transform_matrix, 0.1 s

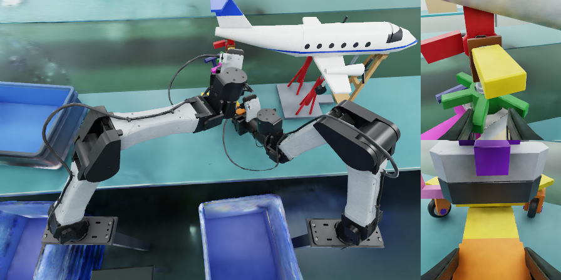R 412 -95 60, 84 48 -27, 49 -87 0, 50. L 445 -54 236, 99 -11 -13, -11 -99 -3, 27. Camera -85 -3 714, 49 1 -87, 1 -100 -1
right matrix: 0.236 0.495 0.836 0.412 0.131 -0.869 0.477 -0.095 0.963 -0.003 -0.270 0.060; gripper: 0.050
left matrix: 0.126 -0.110 0.986 0.445 -0.040 -0.994 -0.106 -0.054 0.991 -0.027 -0.130 0.236; gripper: 0.027

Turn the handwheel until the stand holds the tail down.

right matrix: 0.236 0.491 0.839 0.412 0.130 -0.871 0.473 -0.097 0.963 -0.003 -0.270 0.059; gripper: 0.038
left matrix: 0.126 -0.076 0.989 0.444 -0.018 -0.997 -0.074 -0.051 0.992 -0.008 -0.127 0.236; gripper: 0.028
